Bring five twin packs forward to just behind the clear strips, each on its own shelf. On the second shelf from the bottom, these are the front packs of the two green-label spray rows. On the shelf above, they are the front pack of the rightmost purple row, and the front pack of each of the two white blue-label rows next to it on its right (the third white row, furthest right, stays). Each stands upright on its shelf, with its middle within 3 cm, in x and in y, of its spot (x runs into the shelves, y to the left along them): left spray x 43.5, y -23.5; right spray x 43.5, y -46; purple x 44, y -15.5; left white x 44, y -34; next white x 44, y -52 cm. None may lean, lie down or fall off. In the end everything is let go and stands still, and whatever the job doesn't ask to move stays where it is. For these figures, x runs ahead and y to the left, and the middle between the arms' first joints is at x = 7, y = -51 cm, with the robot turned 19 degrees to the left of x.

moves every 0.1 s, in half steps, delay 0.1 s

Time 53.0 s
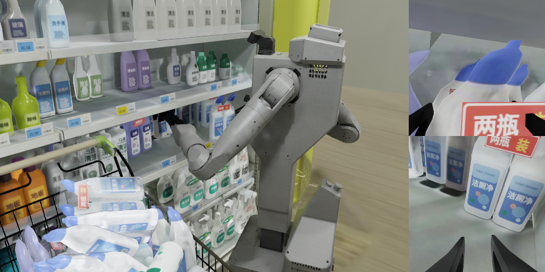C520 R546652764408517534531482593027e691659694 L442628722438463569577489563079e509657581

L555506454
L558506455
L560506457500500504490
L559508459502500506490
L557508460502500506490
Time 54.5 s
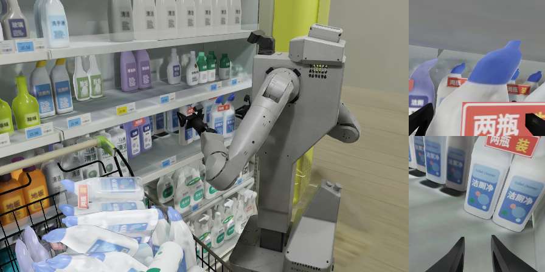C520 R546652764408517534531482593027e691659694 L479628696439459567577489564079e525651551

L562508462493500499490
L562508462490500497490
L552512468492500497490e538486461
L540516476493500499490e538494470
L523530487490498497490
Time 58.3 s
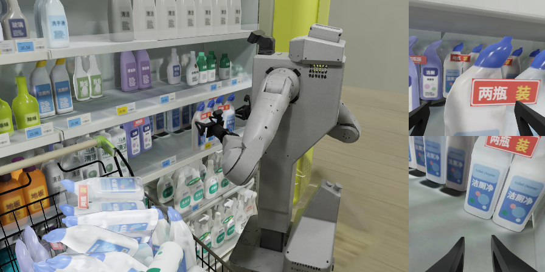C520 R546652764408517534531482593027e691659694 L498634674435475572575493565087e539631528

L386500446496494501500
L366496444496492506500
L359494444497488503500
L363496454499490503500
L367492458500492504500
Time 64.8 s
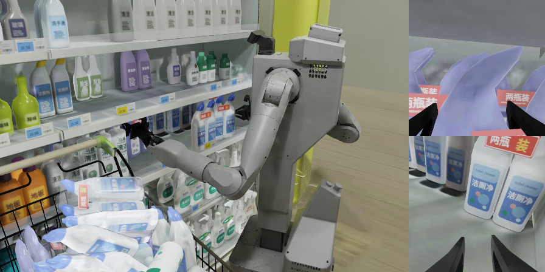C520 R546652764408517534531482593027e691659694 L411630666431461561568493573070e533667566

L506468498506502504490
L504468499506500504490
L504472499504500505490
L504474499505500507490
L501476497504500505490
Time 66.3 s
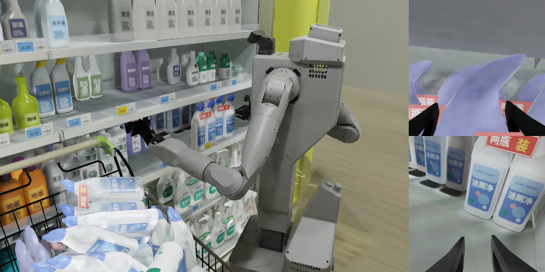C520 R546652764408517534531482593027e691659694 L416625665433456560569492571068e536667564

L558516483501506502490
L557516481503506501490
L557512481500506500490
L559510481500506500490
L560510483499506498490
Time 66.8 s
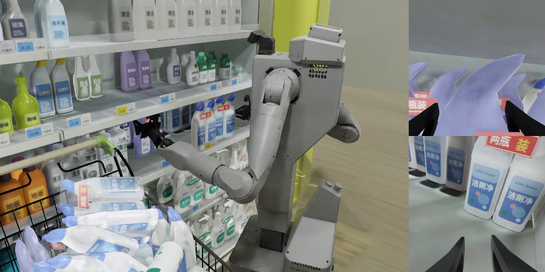C520 R546652764408517534531482593027e691659694 L428626661437453562573492568068e544666557

L557512481499506498490
L558514483497506497490
L558514483497506497490
L560512483499508498490
L560514483499508498490
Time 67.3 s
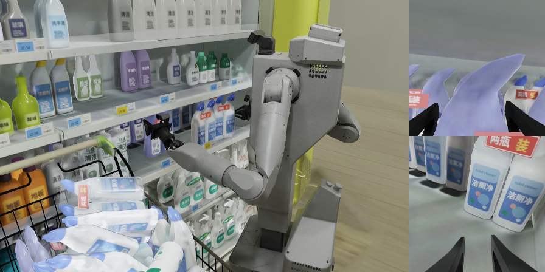C520 R546652764408517534531482593027e691659694 L442625657440453565576492564068e553662547

L562516484496506495490
L566516482495506493490
L564516483494508491490
L562518484493508492490
L547524488493504494490
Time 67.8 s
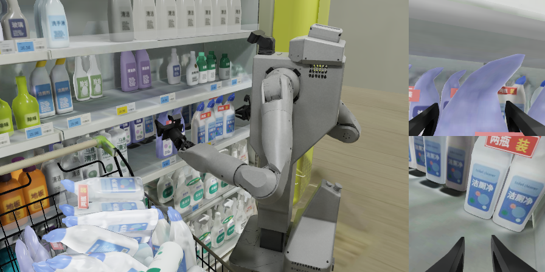C520 R546652764408517534531482593027e691659694 L457625652443455569580492560068e563655537

L534530493495504493490
L516538498493502494490
L506540500490498496490
L502540499488496496490
L503546501487498494490
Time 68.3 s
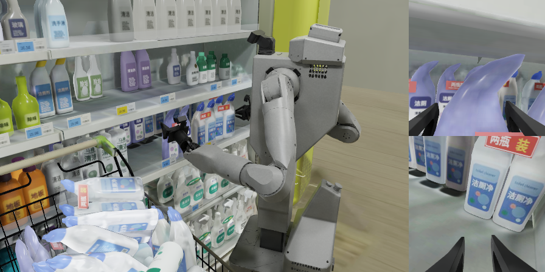C520 R546652764408517534531482593027e691659694 L462627651444458571580492559068e567651533

L501546502489500494490
L499544503489500494490
L498544501489500494490
L499544503489500494490
L499544503489500494490
L498544501489500494490
L499540503491500495490
L499530503491500495490
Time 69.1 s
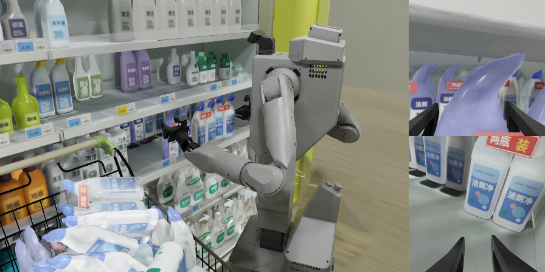C520 R546652764408517534531482593027e691659694 L462627651444458571580494560068e567650532

L498526501494500496490
L498524501494500496490
L496524501494498496490
L496522501495498498490
L498522501495500498521
L498522501494500496521
L498522501496500495519
hold
L503494501
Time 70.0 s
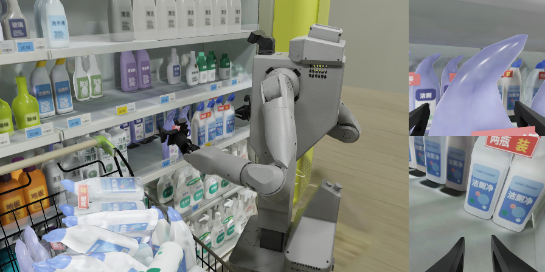C520 R546652764408517534531482593027e691659694 L461632651442462573579496561087e567650532

L500494500
L500496500
L516498481
L530500462
L537508457495500498500
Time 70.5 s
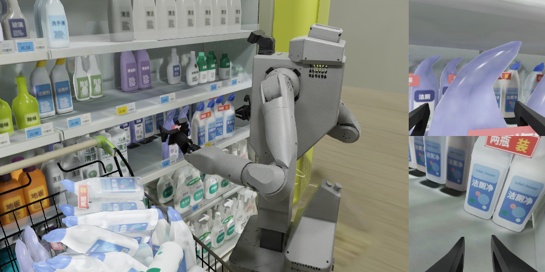C520 R546652764408517534531482593027e691659694 L463630647443460572579495561087e570648530

L535516464491500493500
L542512455488500492500
L545510452486500491500
L546516449480500488500e595468486
L535516464486500491500e578484495
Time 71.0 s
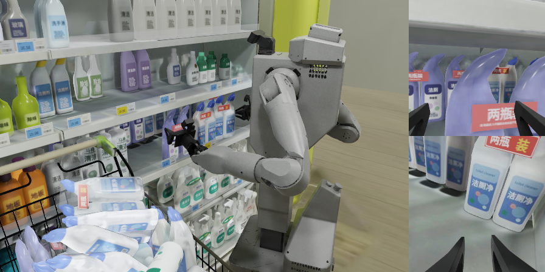C520 R546652764408517534531482593027e691659694 L471631639442469576580499560087e581640524

L523512476493498492500e555496502
L509514490498498494500
L502506499
hold
hold
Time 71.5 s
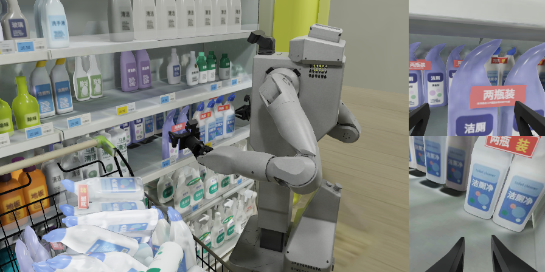C520 R546652764408517534531482593027e691659694 L474633635440474575579497562087e589638523

hold
hold
hold
hold
hold
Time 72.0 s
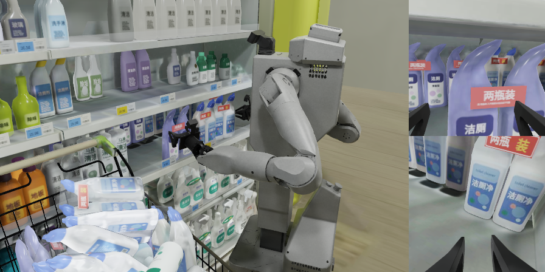C520 R546652764408517534531482593027e691659694 L474633635440474575579497562087e589638523

hold
hold
hold
hold
hold
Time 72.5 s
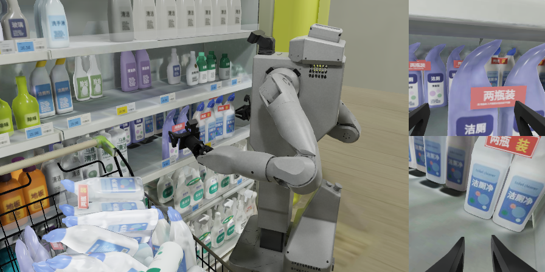C520 R546652764408517534531482593027e691659694 L474633635440474576579497562087e589638523

done
